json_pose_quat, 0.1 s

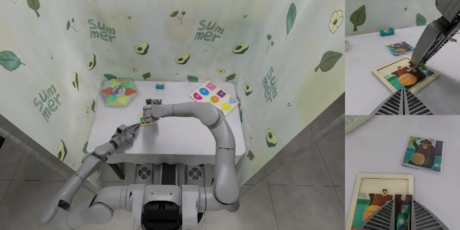R 581 120 31, 49 9 -87, 20 -98 1, 22. L 518 203 19, 78 -46 -42, -51 -86 0, 0. Camera -153 -44 1177, 55 2 -84, 2 -100 -1
{"right": {"position": [0.581, 0.120, 0.031], "rotation": [0.022, -0.961, -0.096, -0.257], "gripper": 0.022}, "left": {"position": [0.518, 0.203, 0.019], "rotation": [0.142, 0.812, -0.220, 0.521], "gripper": 0.000}}

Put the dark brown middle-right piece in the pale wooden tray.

{"right": {"position": [0.581, 0.125, 0.028], "rotation": [0.024, -0.961, -0.094, -0.259], "gripper": 0.018}}
